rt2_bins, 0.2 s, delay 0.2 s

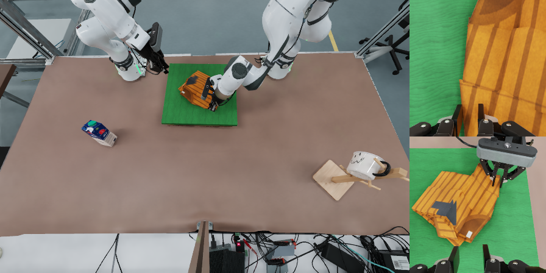R 247 -177 322, 0 43 -90, 100 1 0, 32. L 325 45 92, -10 -33 -94, -96 26 1, 22. Camera 823 28 932, -34 -2 -94, 0 100 -2

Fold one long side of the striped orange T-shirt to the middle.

0 128 128 128 128 128 128 164 128 128 130 129 128 127 254
